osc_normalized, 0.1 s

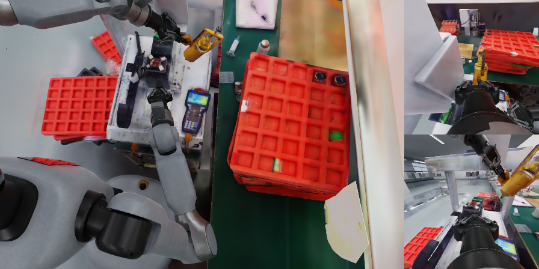R 508 -83 164, 86 35 -37, 38 -93 -1, 0. L 630 -169 292, 20 -66 -72, -96 -29 1, 19. Camera 68 -357 1116, 27 5 -96, 24 -97 1

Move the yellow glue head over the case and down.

[0.000, 0.000, 0.000, 0.000, 0.000, 0.000, 1.00, -0.003, 0.011, 0.000, 0.001, -0.006, 0.001, 1.00]
